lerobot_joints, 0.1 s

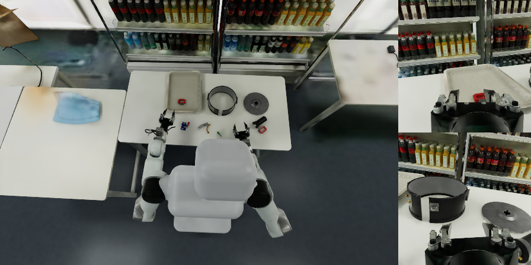R joints -93 62 24 129 18 -25 16, 443 -221 90, 92 7 -38, 12 -98 13, 61. L joints 82 -73 -34 -119 -15 23 5, 515 241 114, 95 -16 -27, -18 -98 -4, 49. Camera -42 17 1303, 32 2 -95, 3 -100 -1
{"right_j1.pos": -93.2, "right_j2.pos": 61.7, "right_j3.pos": 24.3, "right_j4.pos": 128.8, "right_j5.pos": 17.9, "right_j6.pos": -25.1, "right_j7.pos": 15.8, "right_grip.pos": 68, "left_j1.pos": 82.0, "left_j2.pos": -72.6, "left_j3.pos": -33.6, "left_j4.pos": -118.8, "left_j5.pos": -14.8, "left_j6.pos": 22.8, "left_j7.pos": 5.4, "left_grip.pos": 55}

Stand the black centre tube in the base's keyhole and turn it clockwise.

{"right_j1.pos": -94.1, "right_j2.pos": 52.7, "right_j3.pos": 30.4, "right_j4.pos": 128.4, "right_j5.pos": 20.3, "right_j6.pos": -25.3, "right_j7.pos": 7.7, "right_grip.pos": 67, "left_j1.pos": 81.9, "left_j2.pos": -64.1, "left_j3.pos": -34.8, "left_j4.pos": -117.6, "left_j5.pos": -17.4, "left_j6.pos": 23.5, "left_j7.pos": 12.5, "left_grip.pos": 21}
